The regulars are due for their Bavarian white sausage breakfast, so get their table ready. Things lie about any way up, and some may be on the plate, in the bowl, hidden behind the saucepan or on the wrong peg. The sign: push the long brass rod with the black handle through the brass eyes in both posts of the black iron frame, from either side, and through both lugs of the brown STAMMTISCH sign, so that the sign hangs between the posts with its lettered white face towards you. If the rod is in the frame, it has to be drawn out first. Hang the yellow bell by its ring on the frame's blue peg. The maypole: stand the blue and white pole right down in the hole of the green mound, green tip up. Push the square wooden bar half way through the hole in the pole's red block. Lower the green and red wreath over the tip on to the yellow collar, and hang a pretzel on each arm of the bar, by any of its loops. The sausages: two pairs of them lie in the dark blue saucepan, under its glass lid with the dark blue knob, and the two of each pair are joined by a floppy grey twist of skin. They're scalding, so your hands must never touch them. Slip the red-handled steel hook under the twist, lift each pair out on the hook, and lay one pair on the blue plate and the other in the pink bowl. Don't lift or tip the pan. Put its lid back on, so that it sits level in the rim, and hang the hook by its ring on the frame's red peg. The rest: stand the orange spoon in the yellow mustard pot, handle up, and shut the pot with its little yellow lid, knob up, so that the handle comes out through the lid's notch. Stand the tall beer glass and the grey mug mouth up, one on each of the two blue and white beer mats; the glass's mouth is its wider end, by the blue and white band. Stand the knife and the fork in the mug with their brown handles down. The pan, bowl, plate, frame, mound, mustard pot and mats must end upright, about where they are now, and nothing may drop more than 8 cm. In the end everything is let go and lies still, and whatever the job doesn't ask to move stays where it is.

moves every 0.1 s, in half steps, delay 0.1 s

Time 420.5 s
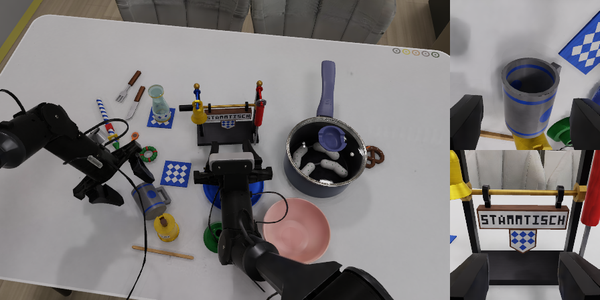C560 R502651342493516598600500507048 L454661319547587489578465552063

L515524504
L514520502
L514516500
L516514500
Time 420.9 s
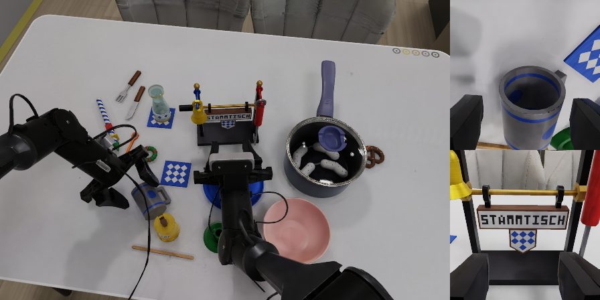C560 R502651342493516598600500507048 L455666319546588488578466552063

L514514500
L512512500
L512510500
L512508502
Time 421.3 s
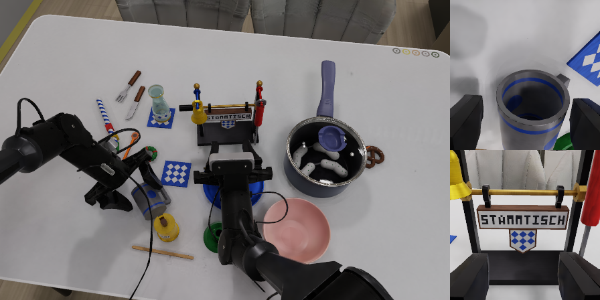C560 R502651342493516598600500507049 L456668318546588488578466552063

L510504502
L508502503
L506500501
L506500501
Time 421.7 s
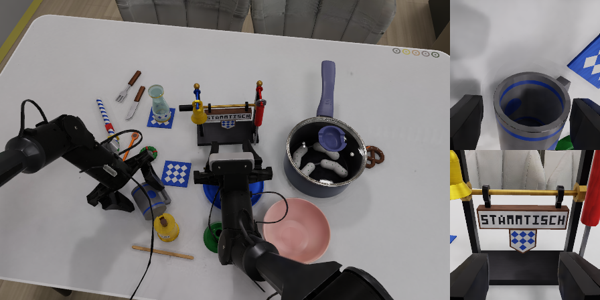C560 R502651342493516598600500507049 L457669319546588488578466552063

L506500501502500502460
L506498501502500502460
L504498501502500502460
L502498502502500502460
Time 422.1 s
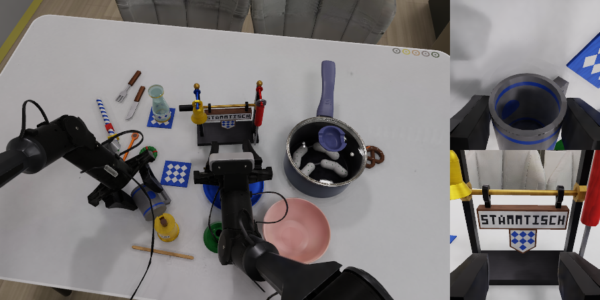C560 R502651342493516598600500507049 L457669318546588488578466552050

L502500502502500500460
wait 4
L498488502
L498476502
R507488491496498499500 L499464504
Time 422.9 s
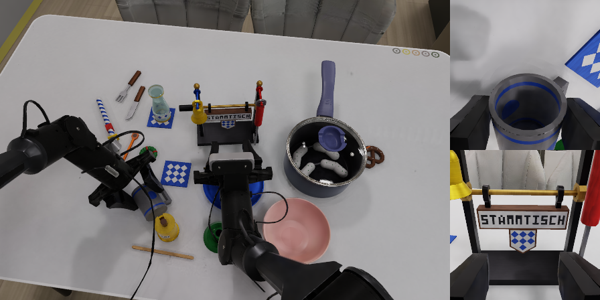C560 R502651342493516598600500507049 L458669318546588489578466552050

R513476482492494497500 L499452504
R510464458488490498500 L499456506507504503490
R503460439486484500500 L499466508511504506490
R499472450490486499500 L499478506511504504490
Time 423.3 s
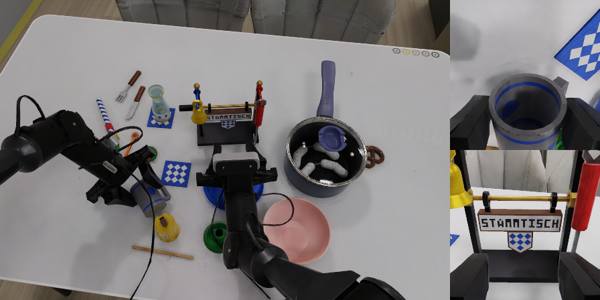C560 R504646338491520598600501509049 L458665319545589491579466551050

R489482441490484499491 L500480514515504508490
R484486430490482499491 L499480518522504509490
R483488426490482501500 L498480516522506509490
R480488422490480501495 L499476522528508512490
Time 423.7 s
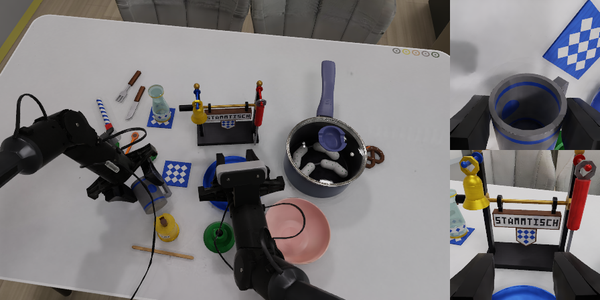C560 R503641329484523596599501516040 L459663321542591497581464546050

R482490418490480503495 L498472529537508517490
R483496424492482503500 L501470534543510518490
R484502434492484501500 L502470540547510519490
R489508453492488501500 L502470542549512519490
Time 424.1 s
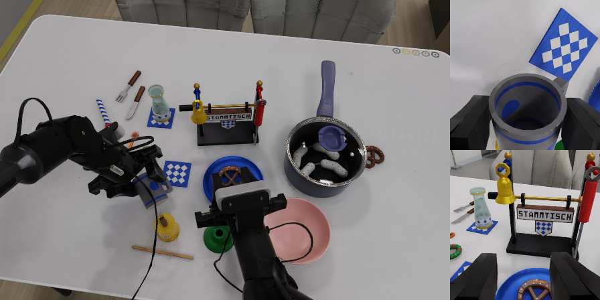C560 R501637318476524594597504524036 L460660322535593508586464537050

R493512467494492499500 L502470542551512519490
R495516479494494499500 L502468544551512517490
R496518486494496499500 L505466548553514514490
R497518492494496499500 L506462552555516514490
